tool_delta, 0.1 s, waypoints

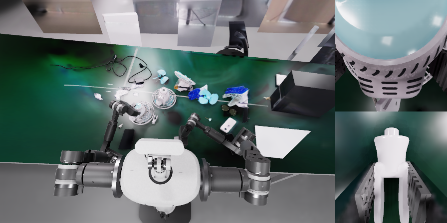R 88 1312 519, -18 98 0, -2 -1 100, 24. L -255 1219 746, 33 86 38, 75 0 -66, 80. Camera 1336, 0 86 52, 100 0 0

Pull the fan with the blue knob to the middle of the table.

R500501500500500500476 L498500503500500501500
